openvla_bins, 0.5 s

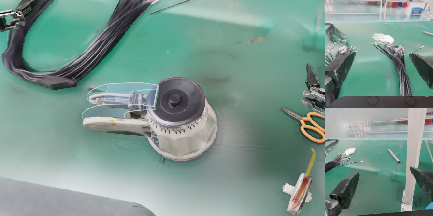R 290 -77 615, -3 -73 68, 99 -13 -10, 88. L -315 -255 826, 50 -65 58, 87 35 -35, 88. Camera 791, -15 -45 -88

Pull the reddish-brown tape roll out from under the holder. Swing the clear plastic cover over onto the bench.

120 147 127 100 115 82 239 139 146 116 126 134 159 255
